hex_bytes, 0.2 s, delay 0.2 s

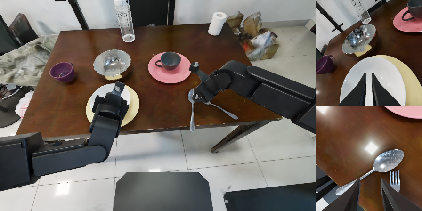R 158 478 316, -32 94 13, 68 13 72, 33. L -162 426 294, -10 38 92, 89 46 -9, 9. Base. Camera 548, 0 87 50, 100 0 0

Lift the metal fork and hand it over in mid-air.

7558797B97C77D3743A7E8498F075D7D58C38D1EB2800800800
